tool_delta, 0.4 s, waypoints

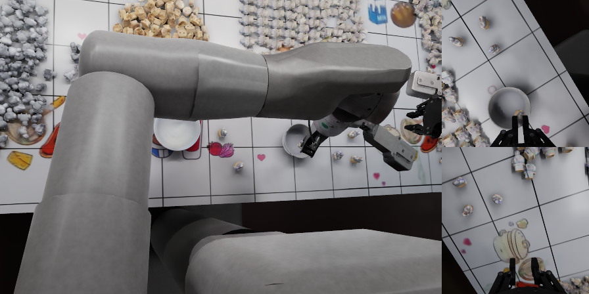R 642 598 151, 0 100 0, 27 0 96, 23. L 385 626 95, 26 95 -14, -47 0 -89, 7. Camera 707, 30 95 12, 95 -30 0

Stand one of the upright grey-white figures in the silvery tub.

R500500500500500500499 L496503519500500500496
